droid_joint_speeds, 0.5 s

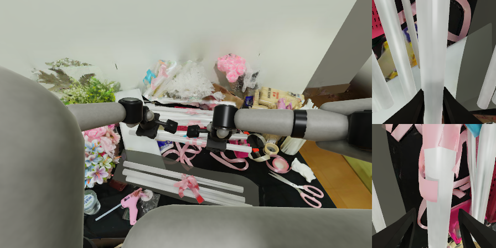R joints -50 25 -75 -101 10 71 -24, 475 -40 136, 25 -1 -97, 96 -15 25, 49. L joints -50 53 -69 -101 -15 31 -50, 512 214 146, 21 0 -98, -97 15 -21, 20. Torso joints 675. Base. Camera 63 59 671, 70 3 -71, 3 -100 -1

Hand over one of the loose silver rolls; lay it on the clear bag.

[-0.12, 0.00, -0.02, 0.01, -0.03, -0.12, -0.07, 0.45, 0.07, 0.00, -0.08, 0.00, -0.05, 0.00, 0.10, 1.00, 0.000, 0.000, 0.000, 0.000]
